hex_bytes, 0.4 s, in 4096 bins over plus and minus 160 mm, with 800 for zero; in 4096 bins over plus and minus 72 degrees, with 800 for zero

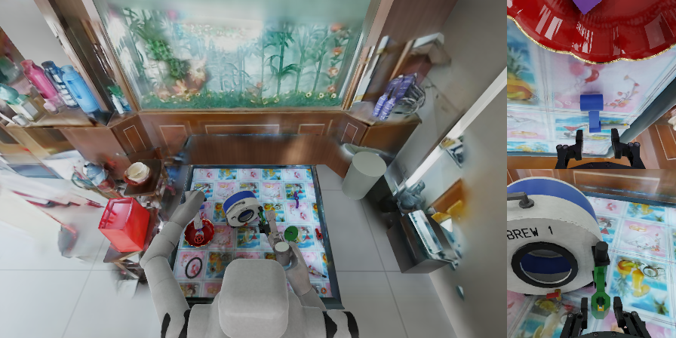R 66 1112 554, -26 50 83, 95 1 30, 33. L -312 1176 722, -9 87 49, -98 1 -20, 36. Camera 1237, 1 77 64, 100 -1 0

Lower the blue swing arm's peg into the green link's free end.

8008008008008008008808467FC91F7F97F9801952
